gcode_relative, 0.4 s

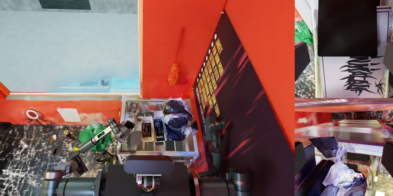R 426 -425 125, 31 0 -95, -95 1 -31, 80. L 448 173 60, 22 -13 -97, -51 -86 0, 78. Camera -100 19 1291, 57 -2 -82, 0 -100 3

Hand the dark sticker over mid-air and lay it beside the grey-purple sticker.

T2 G91 G1 X2.8 Y-2.0 Z2.2 A0.0 B0.0 C0.0 S78.5
